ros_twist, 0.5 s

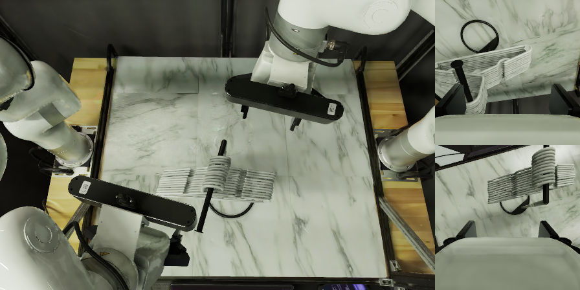R -66 -38 412, -30 8 -95, 25 97 0, 89. L -277 180 400, 42 -12 -90, 26 97 0, 88. Camera -321 66 970, 34 0 -94, 1 -100 1

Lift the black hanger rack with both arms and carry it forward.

finished: true
